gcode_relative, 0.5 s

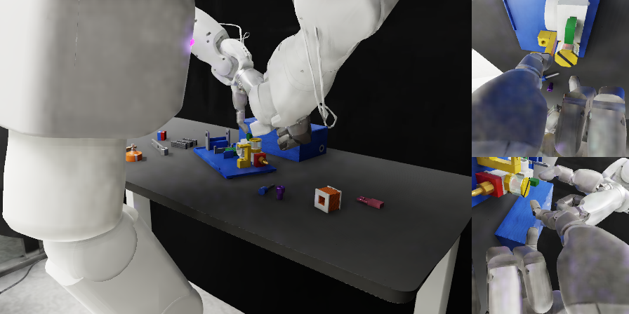R 370 -153 131, 30 87 -40, -70 48 52, 18, tips -39 -86 193, -36 -109 192, -19 -80 97, 0 -82 92, 20 -87 81. L 396 -75 102, -17 -8 -98, 33 -94 2, 38, tips -45 77 197, -43 123 198, -17 78 100, 1 80 93, 21 82 84. Camera -416 -699 347, 73 62 -30, 65 -76 0

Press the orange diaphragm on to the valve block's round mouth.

T1 G91 G1 X0.0 Y0.0 Z0.0 A0.0 B0.0 C0.0 S18.9
T2 G91 G1 X0.7 Y0.7 Z15.2 A0.3 B0.0 C-0.1 S23.9
T2 M100 (thumb) 3.1 6.1 -2.5
T2 M100 (index) 2.5 -6.6 -2.0
